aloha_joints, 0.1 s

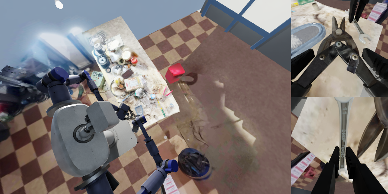R joints 8 89 2 -89 50 93 -47, 289 -68 25, 3 -4 -100, 72 70 0, 10. L joints 26 63 1 -111 20 44 -52, 261 43 22, 45 -64 -62, -82 -58 0, 81. Camera 337 -114 1144, 13 22 -97, 86 -51 1
[0.453, 1.095, 0.010, -1.935, 0.350, 0.773, -0.906, 0.99, 0.137, 1.554, 0.035, -1.554, 0.873, 1.615, -0.824, 0.12]

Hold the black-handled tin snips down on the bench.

[0.453, 1.095, 0.010, -1.935, 0.350, 0.773, -0.906, 1.00, 0.134, 1.554, 0.031, -1.549, 0.869, 1.609, -0.825, 0.00]
